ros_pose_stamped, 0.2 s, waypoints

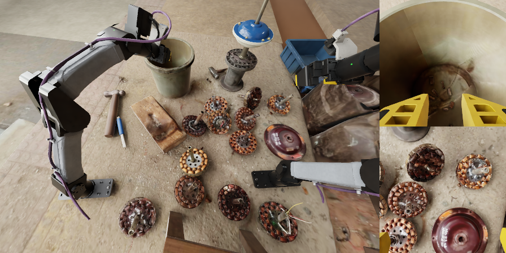R 277 -445 315, 46 -1 -89, 1 -100 1, 93. L 532 72 243, 68 -40 -61, -52 -86 -1, 26. Camera -33 -5 617, 45 -5 -89, -5 -100 3
right_pose: {position: {x: 0.2772, y: -0.4446, z: 0.3150}, orientation: {x: 0.972, y: 0.008, z: 0.236, w: 0.005}}
right_gripper: {position: 0.0930}
left_pose: {position: {x: 0.5324, y: 0.0716, z: 0.2427}, orientation: {x: 0.865, y: -0.242, z: 0.424, w: 0.114}}
left_gripper: {position: 0.0260}

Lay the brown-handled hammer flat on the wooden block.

right_pose: {position: {x: 0.2772, y: -0.4445, z: 0.3152}, orientation: {x: 0.972, y: 0.008, z: 0.236, w: 0.005}}
left_pose: {position: {x: 0.5331, y: 0.0704, z: 0.2460}, orientation: {x: 0.862, y: -0.244, z: 0.428, w: 0.115}}
left_gripper: {position: 0.0265}
